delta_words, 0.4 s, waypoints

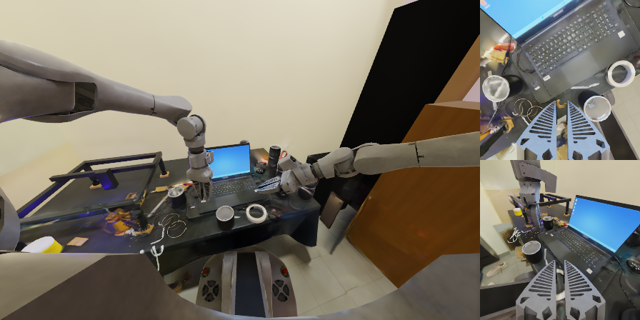R 95 445 487, -74 61 28, 35 0 94, 18. L -166 476 469, 0 100 -2, 96 0 -28, 24. Base. Camera 613, 0 51 86, 100 1 0

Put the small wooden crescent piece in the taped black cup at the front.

R right 0 tipaway 0 open 1 L right 96 down 5 near 54 tipaway 1 cw 18 close 2 B500500500
